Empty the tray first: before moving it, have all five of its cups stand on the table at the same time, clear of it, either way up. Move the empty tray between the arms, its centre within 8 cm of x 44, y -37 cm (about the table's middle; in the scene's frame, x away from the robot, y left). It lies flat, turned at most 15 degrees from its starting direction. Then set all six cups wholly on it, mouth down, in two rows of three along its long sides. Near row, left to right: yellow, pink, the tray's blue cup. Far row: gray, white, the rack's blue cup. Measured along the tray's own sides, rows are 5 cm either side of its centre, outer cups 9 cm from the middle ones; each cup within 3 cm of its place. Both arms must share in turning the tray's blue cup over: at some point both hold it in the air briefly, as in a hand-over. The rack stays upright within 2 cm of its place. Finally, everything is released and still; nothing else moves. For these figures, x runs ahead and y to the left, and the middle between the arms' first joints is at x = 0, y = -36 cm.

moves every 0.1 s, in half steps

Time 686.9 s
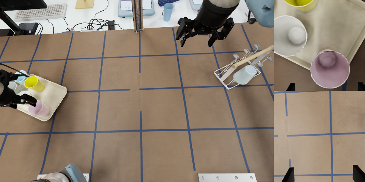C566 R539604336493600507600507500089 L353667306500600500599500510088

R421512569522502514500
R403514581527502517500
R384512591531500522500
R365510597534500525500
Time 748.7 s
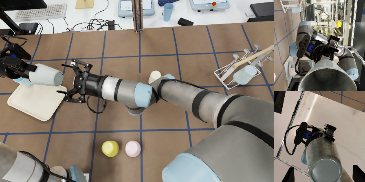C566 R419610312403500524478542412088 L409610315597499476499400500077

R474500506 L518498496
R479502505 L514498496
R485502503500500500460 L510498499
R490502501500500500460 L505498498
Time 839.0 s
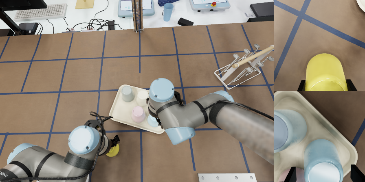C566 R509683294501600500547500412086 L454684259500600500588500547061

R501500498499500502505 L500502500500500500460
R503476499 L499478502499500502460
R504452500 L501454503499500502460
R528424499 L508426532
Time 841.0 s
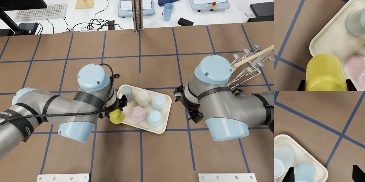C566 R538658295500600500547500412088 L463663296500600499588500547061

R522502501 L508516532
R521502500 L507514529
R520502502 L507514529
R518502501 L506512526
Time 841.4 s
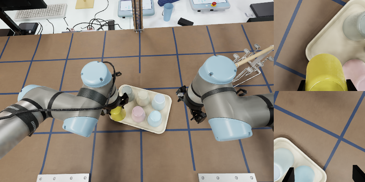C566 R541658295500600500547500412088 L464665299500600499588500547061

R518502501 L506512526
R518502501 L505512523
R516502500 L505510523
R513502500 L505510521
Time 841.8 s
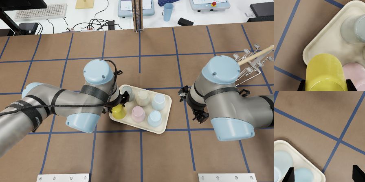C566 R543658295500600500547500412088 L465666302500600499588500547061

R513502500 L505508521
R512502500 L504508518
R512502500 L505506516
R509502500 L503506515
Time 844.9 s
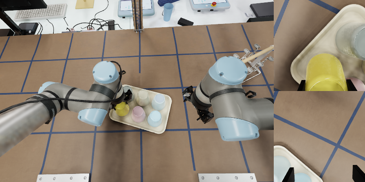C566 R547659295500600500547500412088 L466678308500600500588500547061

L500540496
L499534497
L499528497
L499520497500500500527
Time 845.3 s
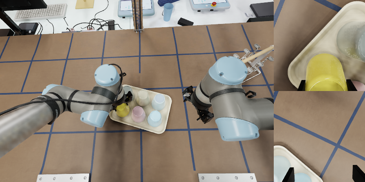C566 R547659295500600500547500412088 L466682308500600500588500547061

L499512497500500500527
L500508496500500500527
L500504496500500500527
L500502496500500500521
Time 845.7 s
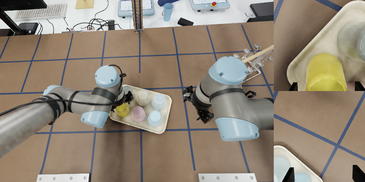C566 R547659295500600500547500412088 L466683308500600500588500547085

L499502497500500500506
L499474497
L499446497
L481412476
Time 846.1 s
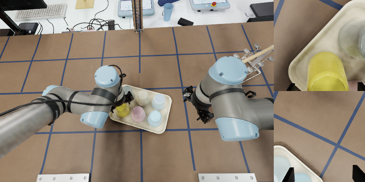C566 R547659295500600500547500412088 L466681308500600500588500547087

L465386456
L444378428
L427378405
L419386394
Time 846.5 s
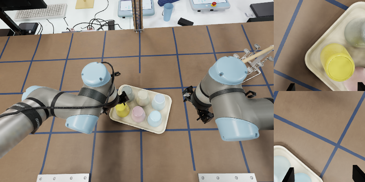C566 R547659295500600500547500412088 L461667300500600500588500547087

L417394389
L427412403
L439428419
L459452446
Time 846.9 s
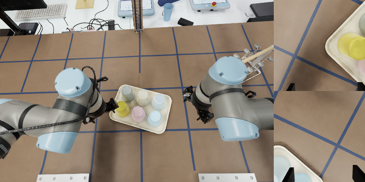C566 R547659295500600500547500412088 L452656288500600500588500547087

L473470467
L485484482
L491490491
L496494495
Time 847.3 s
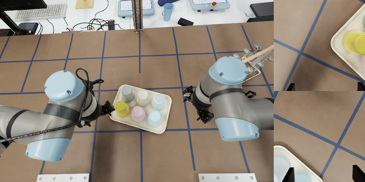C566 R547659295500600500547500412088 L450654285500600500588500547087

L498496499
hold
hold
hold
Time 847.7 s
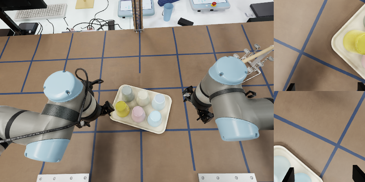C566 R547659295500600500547500412088 L449653285500600500588500547087

hold
hold
hold
hold
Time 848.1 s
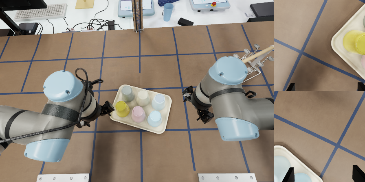C566 R547659295500600500547500412088 L449653285500600500588500547087

hold
hold
hold
hold
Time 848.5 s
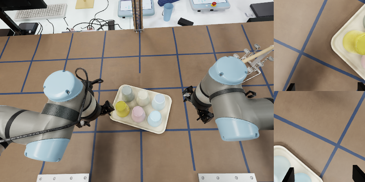C566 R547659295500600500547500412088 L449653285500600500588500547087

hold
hold
hold
hold
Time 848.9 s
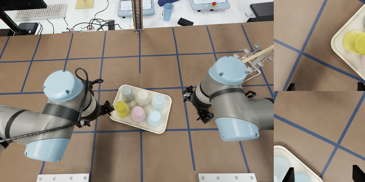C566 R547659295500600500547500412088 L449653285500600500588500547087

done
